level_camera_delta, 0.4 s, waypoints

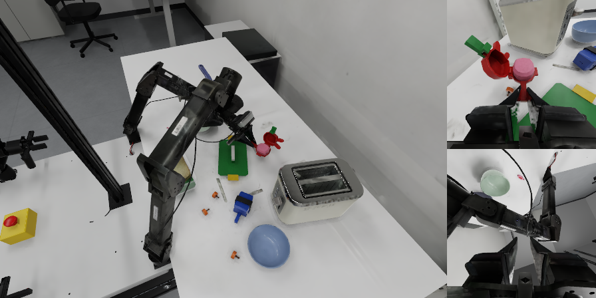R -100 483 639, -50 45 74, -86 -29 -41, 22. L 124 713 608, 69 54 -49, -65 16 -74, 12. Camera 798, 0 78 63, 100 0 0

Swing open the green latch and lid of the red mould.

R500500500500500500501 L585519456489472506488
